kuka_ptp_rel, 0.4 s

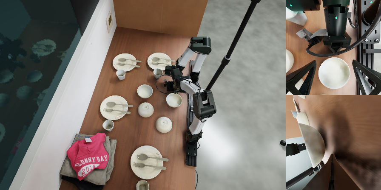R joints 1 87 15 -19 -52 0, 131 -111 11, -3 79 -61, 0 -61 -79, 0. L joints -64 95 63 -37 10 24, 141 -94 105, 1 -41 -91, -100 -2 0, 90. Camera 255 695 1252, 8 -52 -85, -99 -16 0

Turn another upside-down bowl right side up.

R: PTP_REL {A1 0.02, A2 -0.17, A3 -0.12, A4 0.43, A5 0.05, A6 0.48}
L: GRIP(88.6)
